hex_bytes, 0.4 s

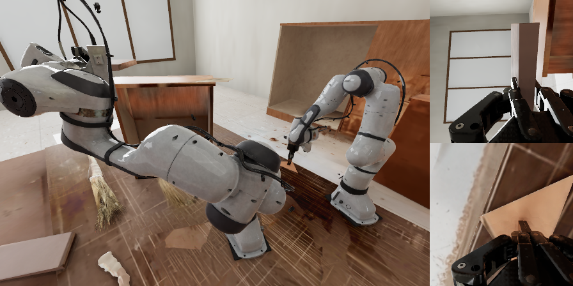R 532 809 1063, -3 100 -7, -46 -7 -88, 0. L -397 101 660, -13 0 99, 0 100 0, 21. Camera 823, 0 51 86, 100 0 0

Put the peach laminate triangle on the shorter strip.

81E7AB7FA800800800FFF800800800800800800FFF
